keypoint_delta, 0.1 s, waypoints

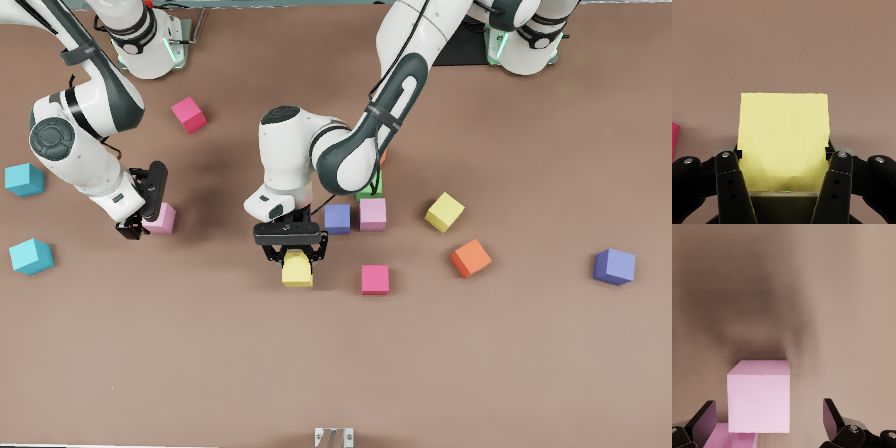R -463 937 355, 1 100 0, -6 0 -100, 88. L -112 924 219, 1 81 -59, -100 0 -1, 54. Camera 1027, -3 94 33, 100 3 0

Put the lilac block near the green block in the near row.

R490495516501500493500499502 L503485487539501501459501500
